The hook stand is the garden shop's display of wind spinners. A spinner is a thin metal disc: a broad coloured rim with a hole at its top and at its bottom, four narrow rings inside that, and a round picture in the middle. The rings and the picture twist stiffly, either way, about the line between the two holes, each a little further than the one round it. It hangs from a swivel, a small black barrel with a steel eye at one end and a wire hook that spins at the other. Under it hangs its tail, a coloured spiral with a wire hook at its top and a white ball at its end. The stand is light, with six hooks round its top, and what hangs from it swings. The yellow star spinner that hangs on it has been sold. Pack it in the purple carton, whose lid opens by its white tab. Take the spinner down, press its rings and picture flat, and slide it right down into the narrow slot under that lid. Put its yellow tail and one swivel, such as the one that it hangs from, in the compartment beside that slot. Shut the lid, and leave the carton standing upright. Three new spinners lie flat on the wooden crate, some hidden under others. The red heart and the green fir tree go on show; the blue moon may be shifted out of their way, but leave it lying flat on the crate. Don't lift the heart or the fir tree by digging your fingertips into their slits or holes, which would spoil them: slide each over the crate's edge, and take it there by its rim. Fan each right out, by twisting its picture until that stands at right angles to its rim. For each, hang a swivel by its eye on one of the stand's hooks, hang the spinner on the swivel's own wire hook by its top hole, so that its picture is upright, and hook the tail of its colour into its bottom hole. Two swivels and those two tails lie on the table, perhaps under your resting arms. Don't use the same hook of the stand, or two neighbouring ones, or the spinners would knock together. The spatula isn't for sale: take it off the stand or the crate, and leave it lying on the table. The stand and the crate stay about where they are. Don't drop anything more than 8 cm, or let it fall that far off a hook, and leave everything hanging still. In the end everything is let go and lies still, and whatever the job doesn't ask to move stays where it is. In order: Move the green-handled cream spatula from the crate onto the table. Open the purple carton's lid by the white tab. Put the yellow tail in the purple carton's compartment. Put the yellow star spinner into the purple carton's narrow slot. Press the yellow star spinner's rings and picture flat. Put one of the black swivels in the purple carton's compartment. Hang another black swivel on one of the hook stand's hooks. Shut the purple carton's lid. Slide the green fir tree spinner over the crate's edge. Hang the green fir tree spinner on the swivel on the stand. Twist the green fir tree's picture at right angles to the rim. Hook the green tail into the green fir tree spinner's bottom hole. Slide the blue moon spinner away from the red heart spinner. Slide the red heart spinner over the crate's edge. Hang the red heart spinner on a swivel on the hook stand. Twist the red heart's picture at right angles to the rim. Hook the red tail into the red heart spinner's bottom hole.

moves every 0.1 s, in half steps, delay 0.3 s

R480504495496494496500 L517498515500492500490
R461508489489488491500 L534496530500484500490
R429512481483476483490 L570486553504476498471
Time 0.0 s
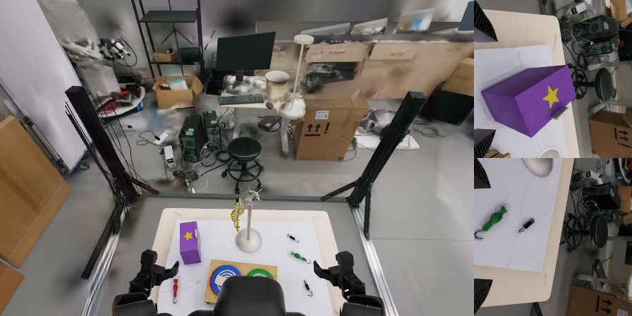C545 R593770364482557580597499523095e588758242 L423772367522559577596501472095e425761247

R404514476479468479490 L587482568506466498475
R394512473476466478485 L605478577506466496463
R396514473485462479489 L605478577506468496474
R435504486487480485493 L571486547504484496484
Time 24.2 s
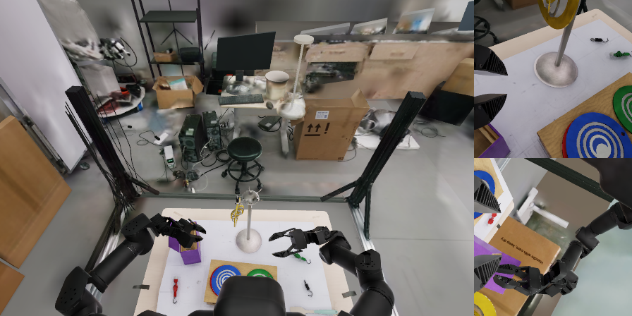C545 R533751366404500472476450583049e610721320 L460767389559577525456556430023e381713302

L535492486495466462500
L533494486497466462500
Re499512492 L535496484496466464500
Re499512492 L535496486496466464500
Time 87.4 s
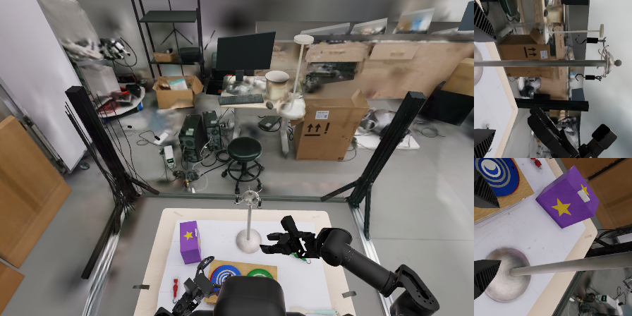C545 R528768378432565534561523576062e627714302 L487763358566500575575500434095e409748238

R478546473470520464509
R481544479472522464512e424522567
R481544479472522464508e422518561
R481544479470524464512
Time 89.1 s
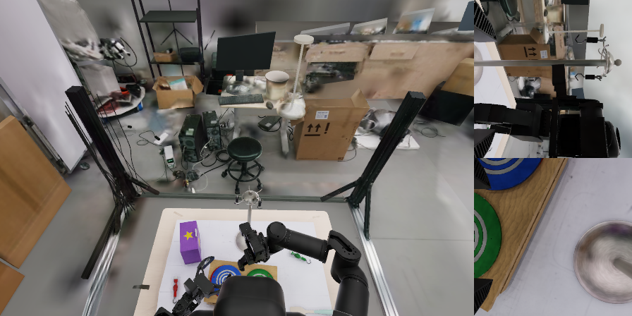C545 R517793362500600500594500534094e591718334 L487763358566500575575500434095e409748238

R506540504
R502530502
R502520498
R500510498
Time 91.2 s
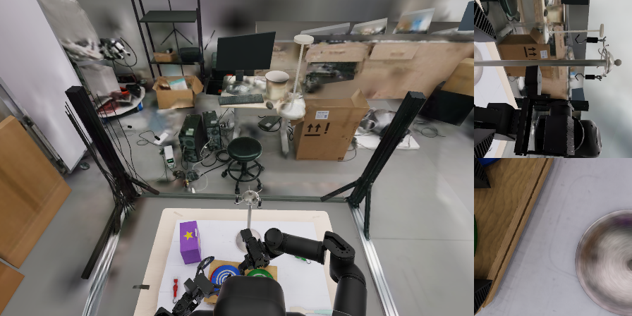C545 R518806362500600500595499531095e589719335 L487763358566500575575500434095e409748238

R505500492
R507500491
R507502491
R504502496
R502502498
hold
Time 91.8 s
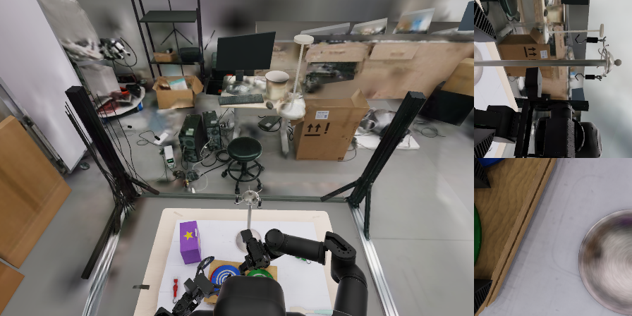C545 R519806361500600500595499532095e590719334 L487763358566500575575500434095e409748238

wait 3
R504500496
R505500492
R507500486
R509500479
R510500471
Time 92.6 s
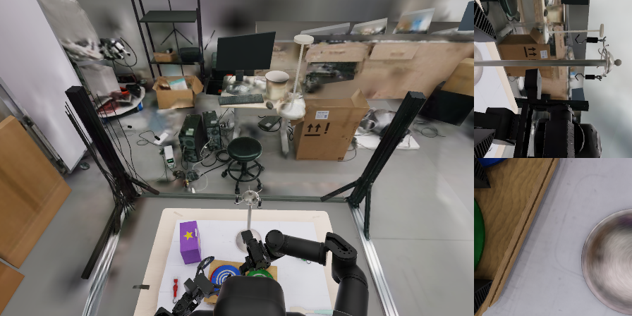C545 R519806360501600500595499531095e591719334 L487763358566500575575500434095e409748238

R512502465
R512502463e524490492
R512502463e522488493
R513504461
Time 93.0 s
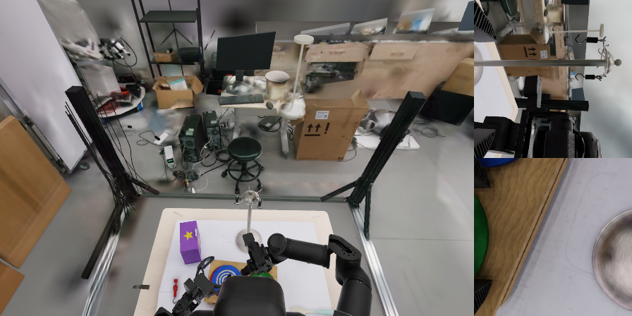C545 R521806356501600501595499531095e594720332 L487763358566500575575500434095e409748238

R513504461
R513504461
R513504459
R513504461
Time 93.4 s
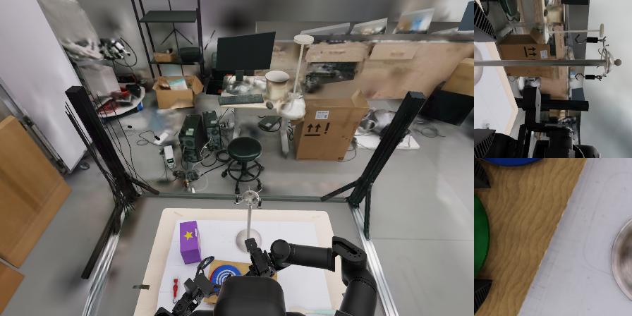C545 R523806350500600501595499531095e598719330 L487763358566500575575500434095e409748238

R513504461e519490491
R510506471e512486497
R509506481
R507488487
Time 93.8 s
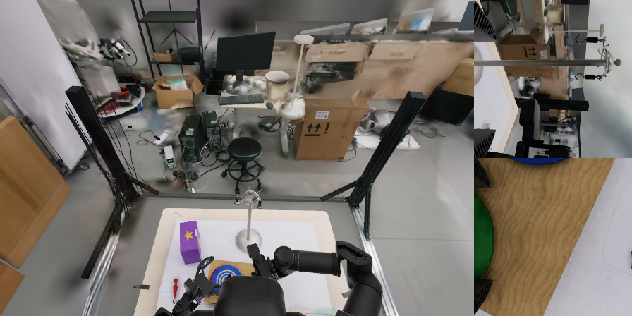C545 R525805343500600501595499531095e602719327 L487763358566500575575500434095e409748238

R505472492
R507438482
R512412467
R508422467e530450494
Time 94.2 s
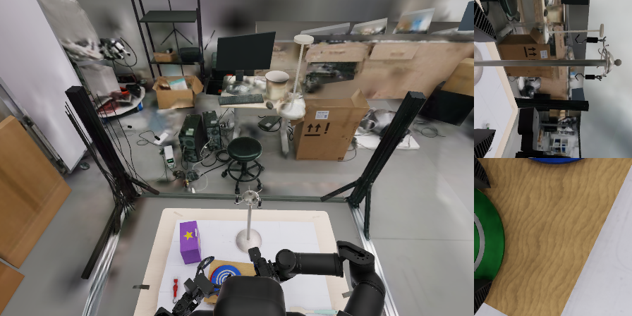C545 R526804340501600500595499531095e604717327 L487763358566500575575500434095e409748238

R504442476e518450501
R505472488
R502492498
hold
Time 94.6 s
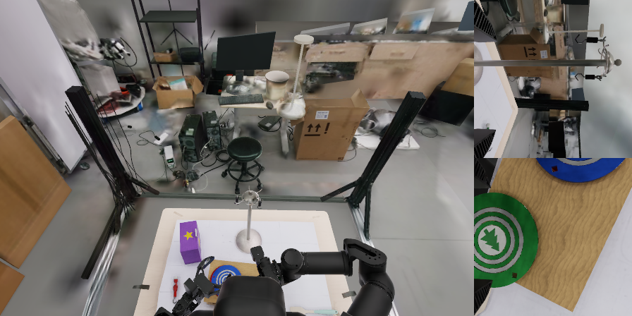C545 R528790334501600500595499531095e609710326 L487763358566500575575500434095e409748238

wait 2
R506502500501502510500
R512504495499506520500
R523508490500510534488
R527510488499512544488
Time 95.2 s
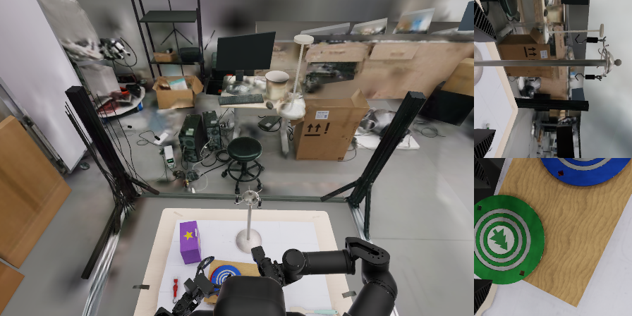C545 R529788333499600500595501531095e611707324 L487763358566500575575500434095e409748238

R535512486497516544483
R535510488499516546488
R535512486499516546485
R537514488497516544490
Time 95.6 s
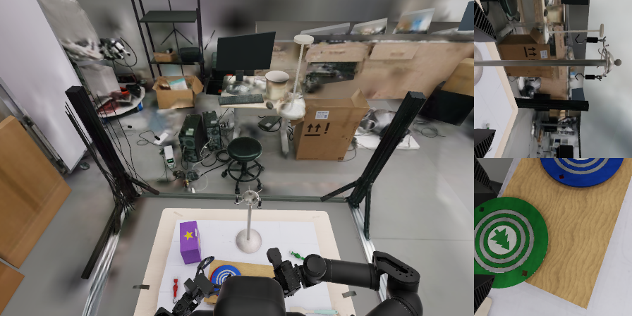C545 R532790331472596501593527524085e625706308 L487763358566500575575500434095e409748238

R537514486497516544486
R539516485497516544490
R537518484497516544485
R539518485497516544489
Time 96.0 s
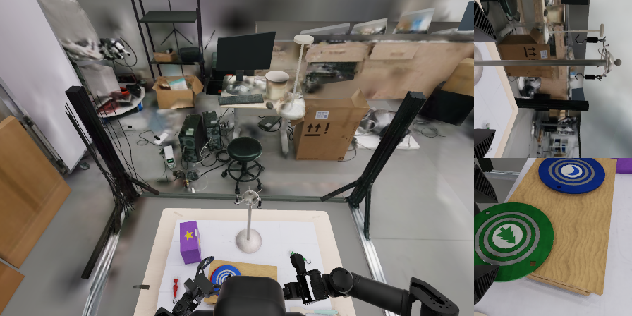C545 R538791329440580506580559515069e635702286 L487763358566500575575500434095e409748238

R539518485497514544485
R541520485497514544490
R539522483495516544486
R535524484495514544490
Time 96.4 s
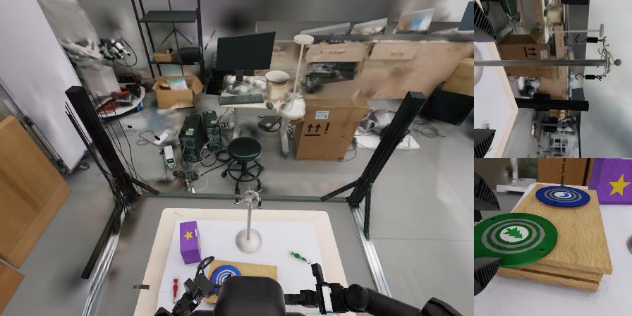C545 R544792327417554513555583508053e637701276 L487763358566500575575500434095e409748238

R535522484497514544485
R537522484497514544489
R519528487496510532490
R498532494497506520494e481556515
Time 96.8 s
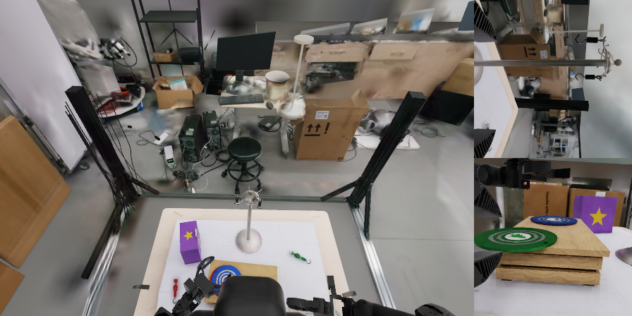C545 R551794325405521522522597503038e636706278 L487763358566500575575500434095e409748238

R484522501499502510500e486540505
R480518503
R488508505
R496502502
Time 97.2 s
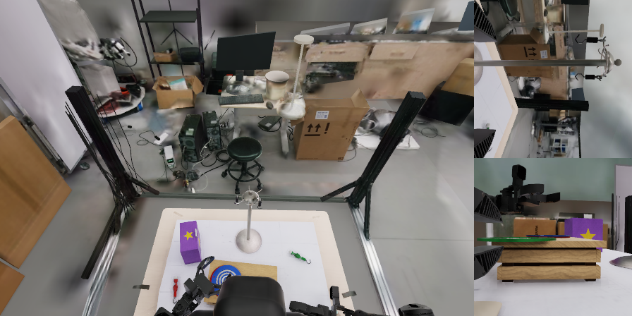C545 R554798324404501528501600500027e632716283 L487763358566500575575500434095e409748238

hold
hold
hold
hold
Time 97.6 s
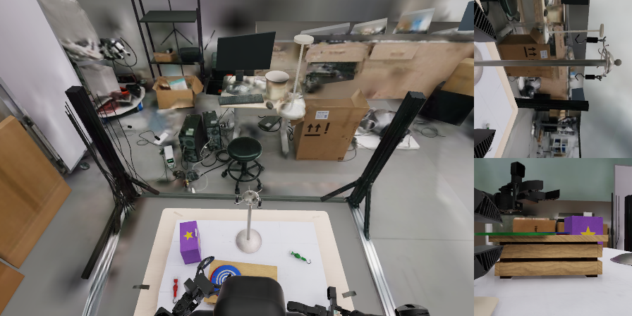C545 R552800324404500529501600500027e631719284 L487763358566500575575500434095e409748238

hold
R492500501
R484500503
R474498508500500500495
R467498510500500500495
R471498510500500502495
R478498507
R490500505500500500478
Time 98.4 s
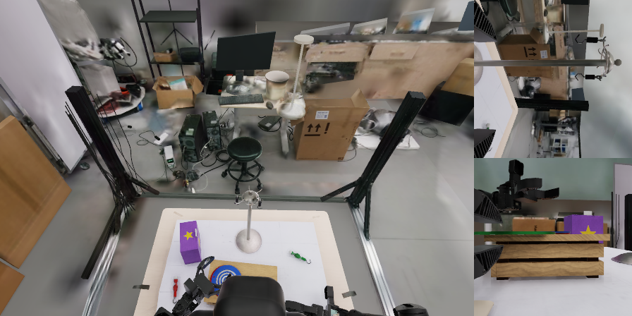C545 R548800325404501529501600500025e631720284 L487763358566500575575500434095e409748238

R496498502500500500479
R500498502502500500487
hold
hold
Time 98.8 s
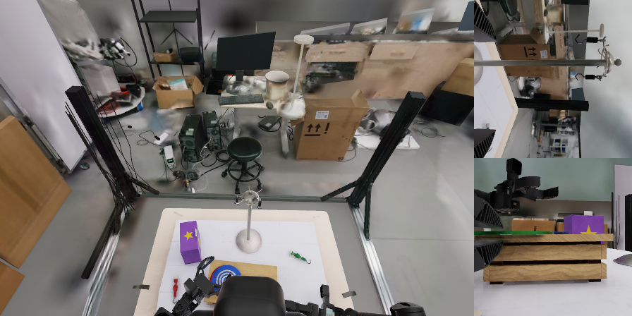C545 R545800326404500529500600500009e630721285 L487763358566500575575500434095e409748238

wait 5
R500488500
R500474500
R498452502502500500497
R494438502504500498497
R487438511517498491497
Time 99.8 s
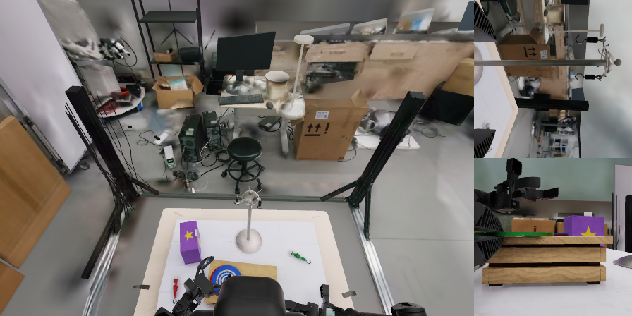C545 R545799326404500529501600500004e631720285 L487763358567500575575500433095e409748238

R479446519527498484497
R472452528535498478497
R468456528540498475497
R466456530542498475497
